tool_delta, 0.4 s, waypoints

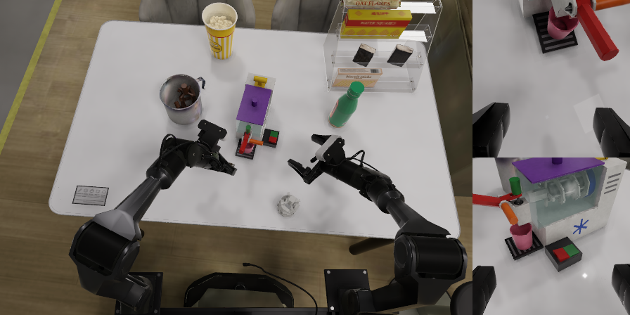R 202 837 365, -67 42 62, 68 1 73, 89. L -41 846 340, 35 89 29, 82 -15 -55, 63. Camera 978, 1 92 38, 100 -1 0

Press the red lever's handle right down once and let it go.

R500500500500500500501 L534456444480550527527
